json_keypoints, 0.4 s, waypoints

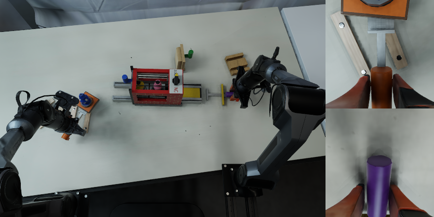R 320 -352 17, 2 14 -99, -99 17 0, 22. L 261 269 58, 8 -8 -99, -55 -83 2, 22. Camera 6 -2 869, 32 -7 -94, -14 -99 2
{"right": {"points": [317.0, -368.9, 136.1, 340.2, -355.1, 17.4, 298.9, -348.1, 17.5]}, "left": {"points": [250.8, 278.7, 177.7, 249.4, 251.3, 59.0, 272.5, 286.4, 58.0]}}

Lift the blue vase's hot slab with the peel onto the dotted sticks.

{"right": {"points": [317.0, -368.6, 136.2, 334.8, -354.0, 17.4, 304.3, -348.8, 17.5]}, "left": {"points": [204.2, 279.1, 167.0, 214.9, 259.4, 48.1, 222.0, 289.1, 47.8]}}
